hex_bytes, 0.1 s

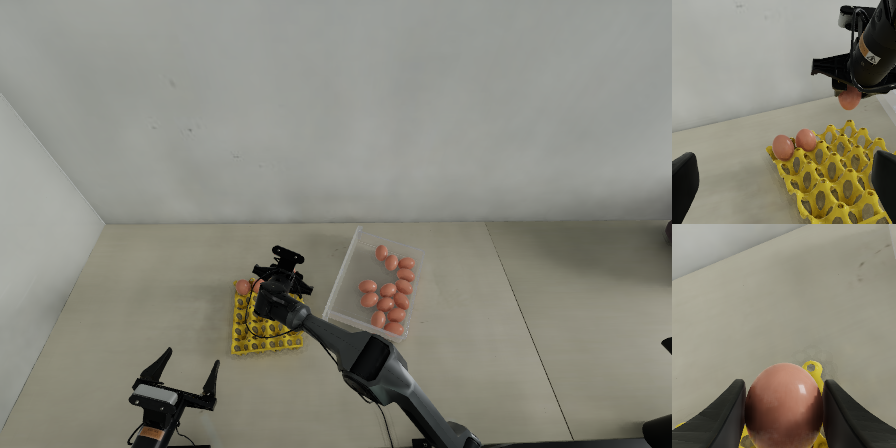R -111 828 488, 6 70 72, 93 21 -29, 41. L -287 753 223, 18 12 98, 97 13 -19, 99. Camera 968, 2 78 63, 100 -3 0

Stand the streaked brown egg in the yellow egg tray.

7B07B98048268557B0A07800800800800800800000
